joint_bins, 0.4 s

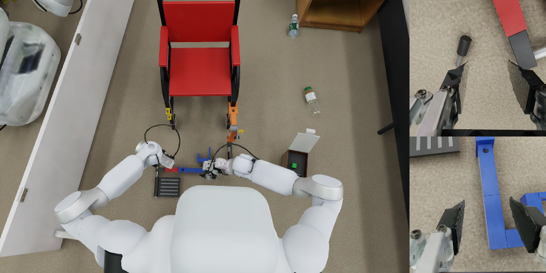R joints -16 59 -63 77 28 -12 -21, 364 56 72, 6 64 -77, 100 -8 2, 46. L joints 36 -45 24 -88 43 11 61, 406 260 71, 16 -1 -99, -91 40 -15, 44. Camera 45 21 1440, 35 2 -94, 6 -100 0

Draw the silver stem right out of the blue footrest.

128 128 128 128 128 128 128 117 154 146 80 158 36 78 119 112
